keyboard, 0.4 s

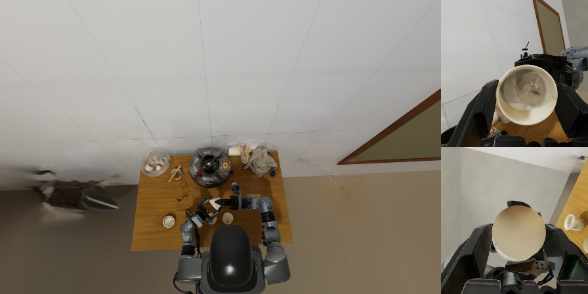R -25 962 181, -99 -17 1, -16 97 18, 50. L -27 958 175, 74 -40 54, 65 26 -71, 56. Camera 1166, -1 91 42, 100 1 0

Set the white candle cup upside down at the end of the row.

R> d14 f4 w1 i2 q1 l2 x23 L> a19 f6 s13 k3 q1 j1 z26
